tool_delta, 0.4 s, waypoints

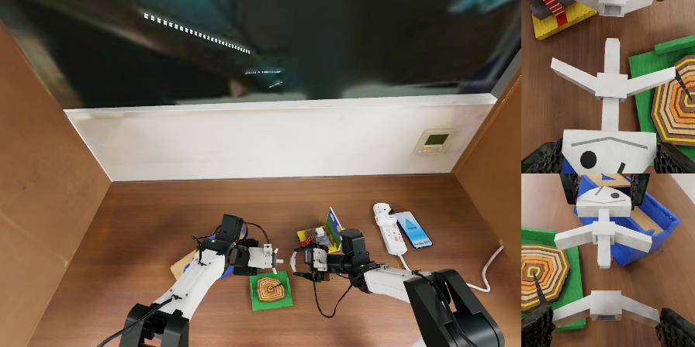R 99 778 349, -90 38 22, 8 -35 93, 61. L -26 763 351, 52 81 26, -6 34 -94, 51. Camera 882, -2 72 69, 100 3 0

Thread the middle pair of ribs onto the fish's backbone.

R505500503501501501489 L504499501499503501489
